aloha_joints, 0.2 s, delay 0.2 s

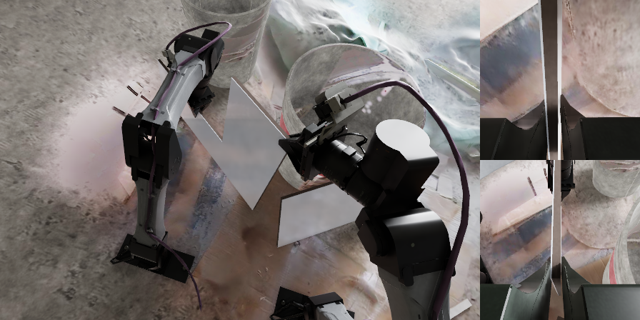R joints 28 69 92 -42 -27 -3, 255 -6 403, 53 79 -30, 81 -58 -10, 9. L joints 0 125 124 -84 -19 -53, 415 260 142, 8 32 -94, 81 -57 -13, 9. Camera -5 21 844, 40 8 -91, 30 -95 5
[0.000, 2.175, 2.157, -1.470, -0.330, -0.921, 0.11, 0.496, 1.205, 1.606, -0.735, -0.464, -0.050, 0.10]

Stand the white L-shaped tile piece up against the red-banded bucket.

[-0.040, 2.188, 2.274, -1.456, -0.359, -0.909, 0.00, 0.469, 1.134, 1.580, -0.656, -0.457, -0.044, 0.00]
